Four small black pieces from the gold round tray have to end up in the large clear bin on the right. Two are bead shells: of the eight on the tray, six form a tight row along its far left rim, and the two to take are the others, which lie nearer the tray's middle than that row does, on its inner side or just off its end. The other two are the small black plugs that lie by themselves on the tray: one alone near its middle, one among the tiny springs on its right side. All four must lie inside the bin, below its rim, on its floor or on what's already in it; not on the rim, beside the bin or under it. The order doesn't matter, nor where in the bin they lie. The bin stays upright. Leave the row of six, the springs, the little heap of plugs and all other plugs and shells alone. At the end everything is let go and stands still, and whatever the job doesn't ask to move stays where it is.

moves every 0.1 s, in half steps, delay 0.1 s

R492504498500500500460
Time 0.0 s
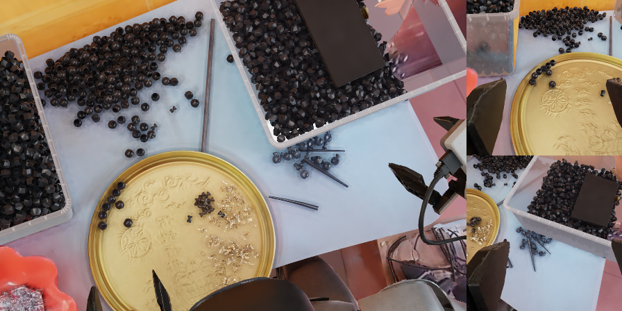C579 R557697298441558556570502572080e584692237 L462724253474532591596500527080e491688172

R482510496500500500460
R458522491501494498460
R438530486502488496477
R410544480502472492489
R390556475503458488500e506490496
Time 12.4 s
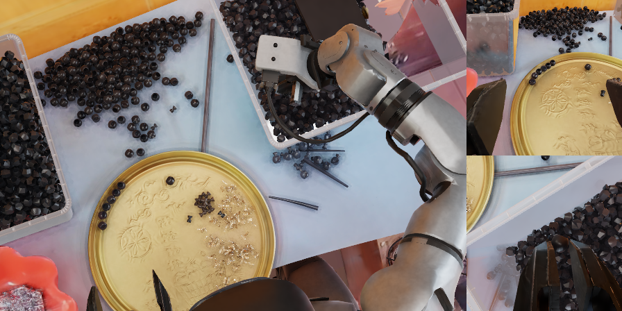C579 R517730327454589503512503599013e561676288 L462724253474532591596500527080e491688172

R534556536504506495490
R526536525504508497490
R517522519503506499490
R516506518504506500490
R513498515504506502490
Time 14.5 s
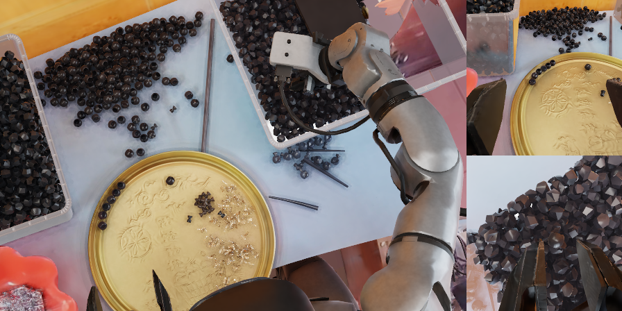C579 R522739332457590506515501599024e557680288 L462724253474532591596500527080e491688172

R475438482501498507500
R455418463502498514500
R436410448501496521500
R417426427501496525500
R411450418499498526500
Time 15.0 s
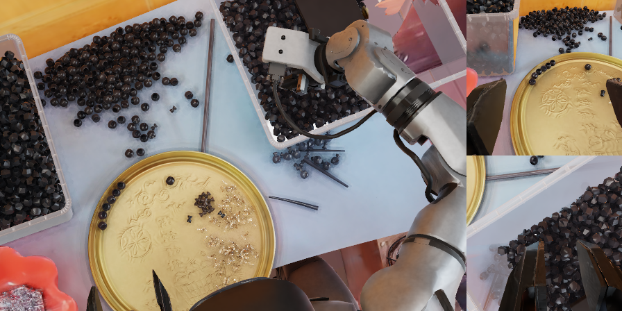C579 R516724327450586508515499599024e563675287 L462724253474532591596500527080e491688172

R401488409500498520500
R395510408501498516500
R399544405498500504500e441582494
R412562419499506493500e422586487
R422576427501510485500
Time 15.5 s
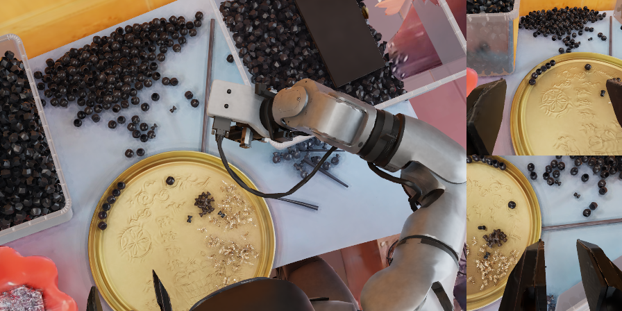C579 R493725307441580506514503599024e558684285 L462724253474532591596500527080e491688172

R435582441502516481500
R449586449500516482500
R463584461499516484500
R474572470501512489500
R473558472502506496500
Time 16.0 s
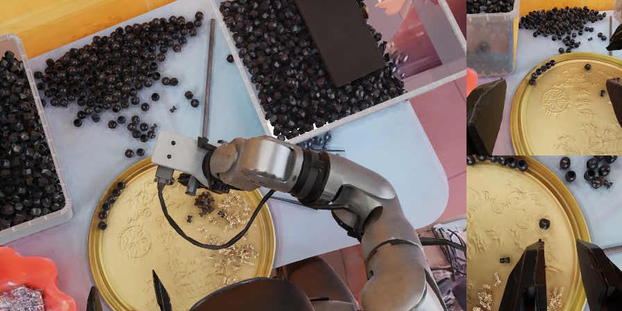C579 R479741294450586511525502597024e541698279 L462724253474532591596500527080e491688172

R481540480
R486528482
R490514484
R493508486
R493504486
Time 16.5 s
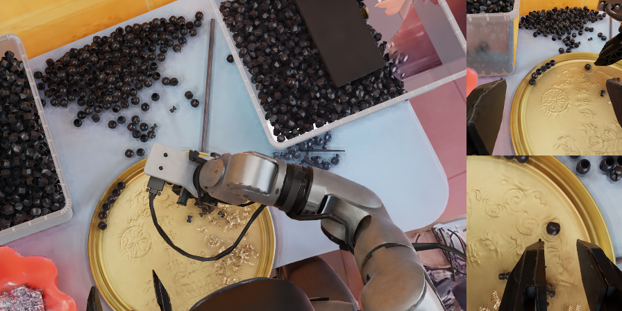C579 R477748293453587514528500596024e538700276 L462724253474532591596500527080e491688172

R493504488
R495504487
R495502487
R494500488
R496498494
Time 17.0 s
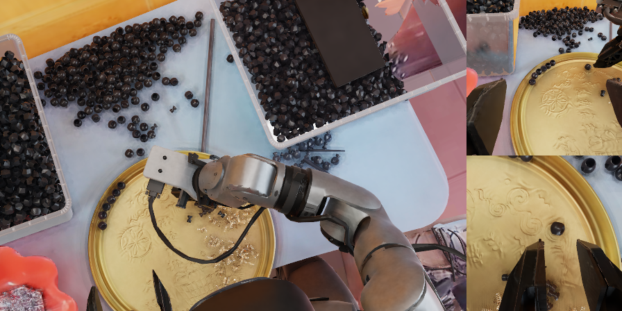C579 R477749292452587513527500596024e538701275 L462724253474532591596500527080e491688172

R497500496
hold
hold
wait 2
R497506501
R494512504
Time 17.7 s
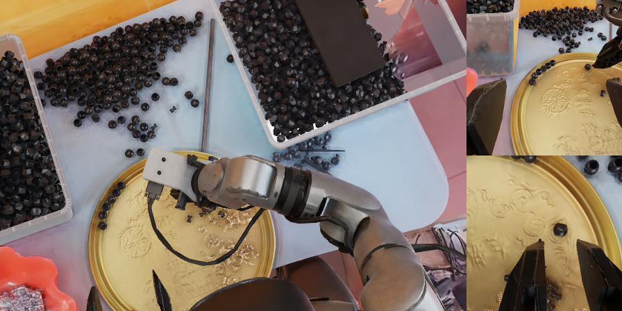C579 R476749291452587513527500596024e538701275 L462724253474532591596500527080e491688172

R493520506
R491522509
R489518508
R491516509
R492514507
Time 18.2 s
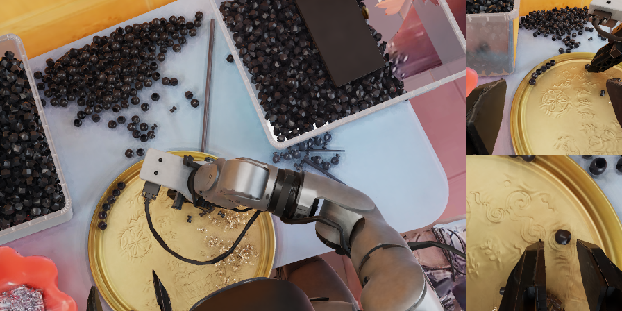C579 R475753292452587513527501596024e536701274 L462724253474532591596500527080e491688172

R492510507
R495508506
R495506506
R496504505
R496502505
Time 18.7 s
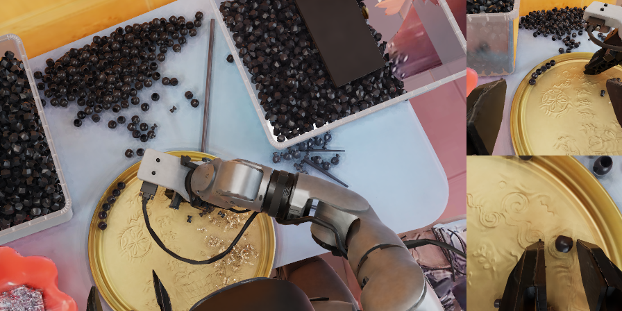C579 R473755292452587513527501596024e534701274 L462724253474532591596500527080e491688172

R497500505501500498475
R498498504501500498475
R498498504501500498488
R500498504501500498488
R500498504500500500488
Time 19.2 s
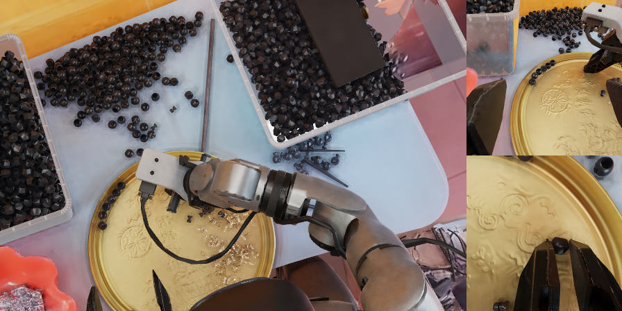C579 R473755293452587513527501596013e534701274 L462724253474532591596500527080e491688172

hold
hold
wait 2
R500496500
R500492500501500503490
R505474504503500508490
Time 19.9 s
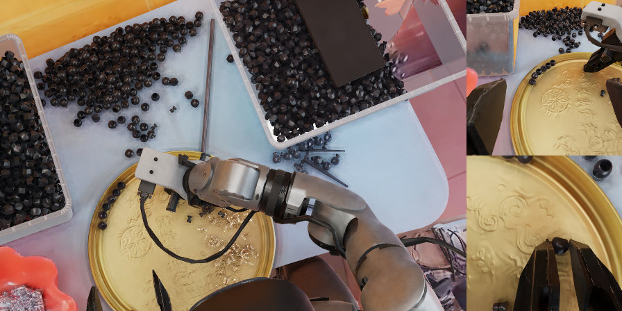C579 R473755293452587513526501596013e535700275 L462724253474532591596500527080e491688172

R508458506505498513490
R528436516502486510490
R541418522503474504490
R561400531500458496490
R573392532497448488490
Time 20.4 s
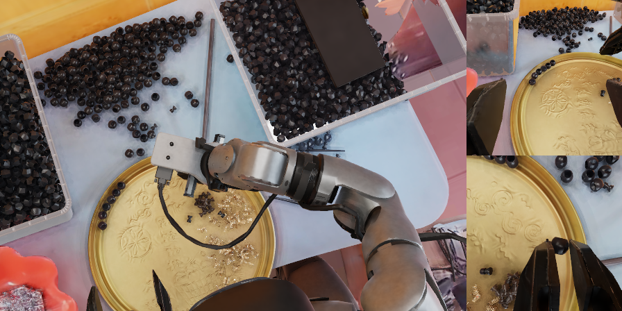C579 R480743299448585512517497598013e543695280 L462724253474532591596500527080e491688172

R583398535494442484490
R597412539492442479490
R605436550493454477490
R616456564497466474490
R619500567501484474490
